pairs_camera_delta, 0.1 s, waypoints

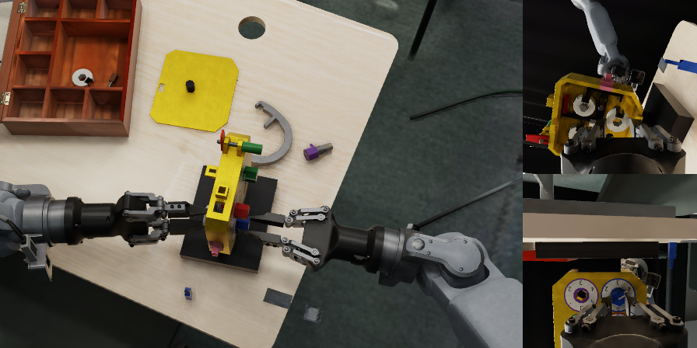R -18 74 983, -98 -18 7, -19 91 -37, 19. L -85 63 986, 100 -2 7, -5 61 79, 33. Camera 1015, 0 -39 -92

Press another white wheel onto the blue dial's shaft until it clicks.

R: position x=+0 y=+0 z=+0 rotation rx=-0.1 ry=-0.4 rz=-0.3 grip=-19 | L: position x=+3 y=+1 z=+0 rotation rx=-0.5 ry=-0.5 rz=-0.2 grip=-33
